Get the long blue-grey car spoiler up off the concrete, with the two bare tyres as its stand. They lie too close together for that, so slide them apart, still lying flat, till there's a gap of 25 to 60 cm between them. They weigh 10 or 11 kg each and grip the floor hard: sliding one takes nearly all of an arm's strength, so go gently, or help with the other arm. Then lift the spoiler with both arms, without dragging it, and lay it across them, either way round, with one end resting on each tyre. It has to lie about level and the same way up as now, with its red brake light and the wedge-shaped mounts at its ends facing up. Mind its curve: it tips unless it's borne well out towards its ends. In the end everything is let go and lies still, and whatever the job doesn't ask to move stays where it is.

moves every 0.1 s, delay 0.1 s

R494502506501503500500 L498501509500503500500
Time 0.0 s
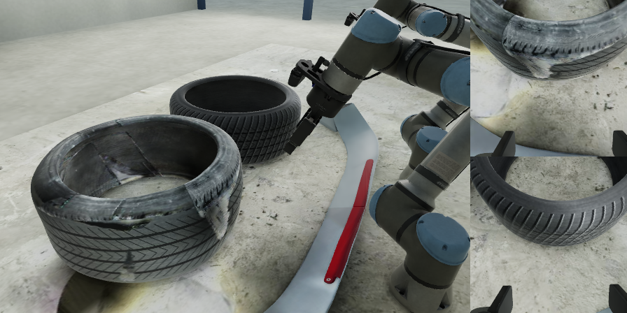C531 R602595570455587520542501591087 L532599419458589519542500591088

R488503513501506500500 L495503517499506500500
R476506525502512501490 L491506532499511499491
R470508532503515501490 L488507541499514499491
R459510542504520502481 L485509555499518499482
R454511548505522501490 L483510563498521499490
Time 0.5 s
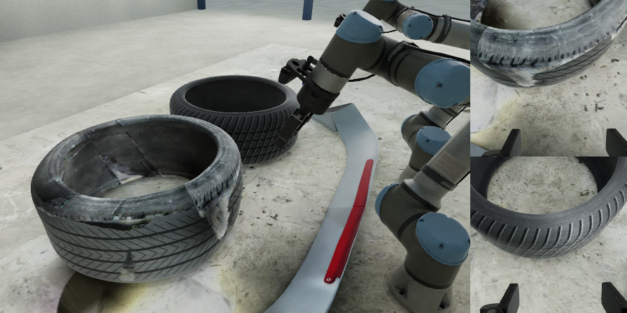C531 R593597578458586529555499584077 L529601430462589524555501584078

R450512552505524502481 L482511568497522499481
R451512552505524502491 L482511568497523499490
R451512552504525502482 L482511567498523499481
R451512552504525501491 L482512567498523499491
R451513551505525501482 L482512568498522499482
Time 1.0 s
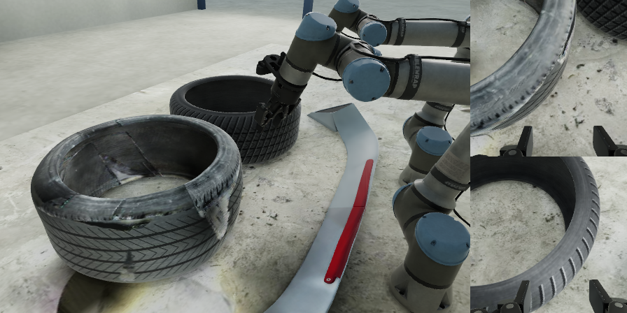C531 R572603601470582549582496558053 L521606460473591532580502560054

R451513551505524502490 L482512569498522499490
R451513551505524502481 L481511568498523499482
R451513552505524502490 L482511568498523499490
R451514551505525501482 L483512567498523499481
R451513551505525502490 L483513568498523499490
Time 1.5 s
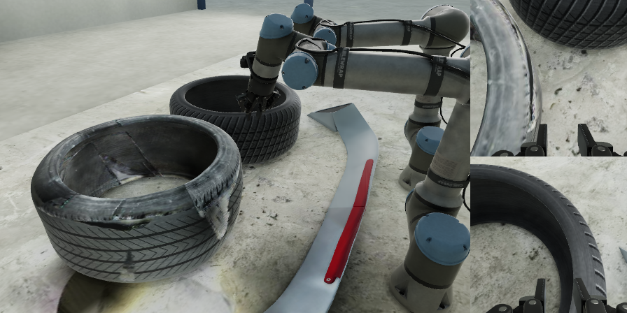C531 R547609626492577563598495519028 L512612493488592536597502526031

R452515551505525502482 L482513567498523499481
R453517552505524502491 L483513568498523499491
R459527551504524501483 L484520565498521498484
R465536549504523501492 L486527563498520498492
R480551542504520501490 L489542553498515499488
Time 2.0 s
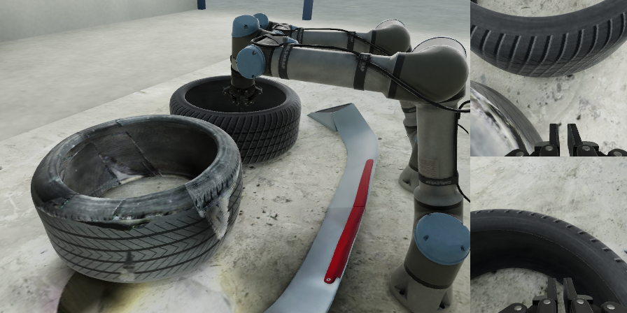C531 R529617646513573567599497484006 L505618520501594535600501495008

R491559536504517501500 L492551546499512500495
R506567527502512500500 L497563532499507500500
R510567523502510501500 L500567524500504499500
R517558521501507500500 L502562515
R519547524501506500500 L502555512
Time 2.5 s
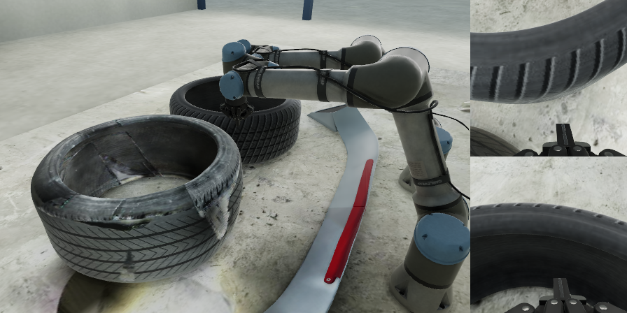C531 R528643660527570566593499463000 L502643537507594533598500480000

R520527524501503500500 L502542509
R519517523 L502535508
R514506517 L501522505
R511500513 L501516504
R505498506 L501508502
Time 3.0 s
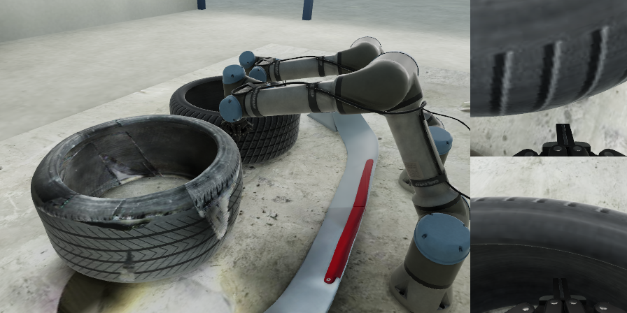C531 R535654669530569566591500459000 L503659540507594534598500480000

R503498503 L501505501
R500498501
R500498501
R500498501
hold
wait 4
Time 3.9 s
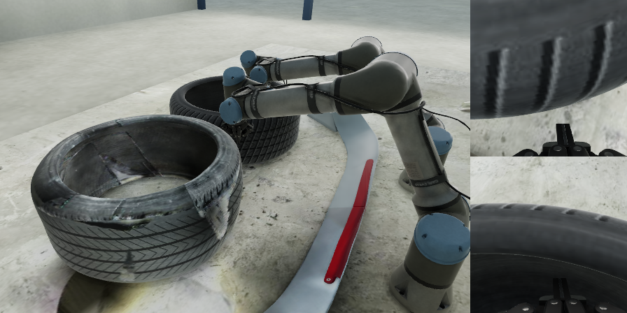C531 R536654671529569566591500459000 L503660540507594534598500480000

R501500501 L500500501
L500500502
R501500502 L500500503
R502501501 L500499503
R502501502 L500499503
R502501502 L500499502
R502501502 L499499502
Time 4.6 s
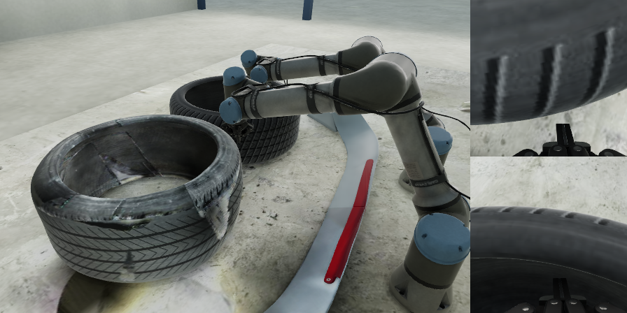C531 R537653671529569566591500459000 L503661542507594534598500480000

R502501502 L499499502
R502501502 L499499503
R502500502 L500499503
R502500502 L500499503
R502500501
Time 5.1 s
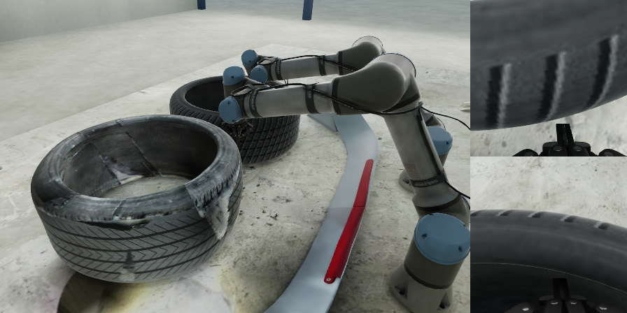C531 R538653672529569566591500459000 L503660543507594534598500480000

R502501502 L500500502
R502501502 L500500502
R502501502 L500499503
R500500500 L500500500
L500500500
